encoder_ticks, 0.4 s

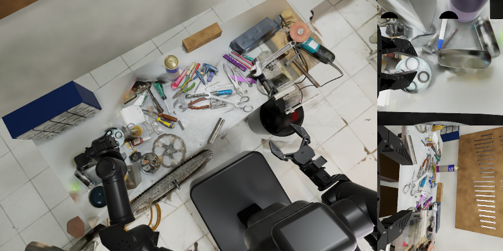R joints 74 -10 -6 -145 -7 -9 3, 268 -241 155, 95 13 -28, 15 -99 3, 108. L joints -67 49 -70 -61 163 -12 77, 574 440 48, 5 1 -100, 100 0 5, 40. Camera 397 134 1110, 8 -5 -100, -49 -87 0
2894,1937,1979,399,1971,1942,2078,108,1288,2604,1255,1356,3902,1907,2919,40

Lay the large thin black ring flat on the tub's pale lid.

2890,1919,1968,386,1982,1972,2090,108,1288,2603,1255,1357,3903,1908,2917,53
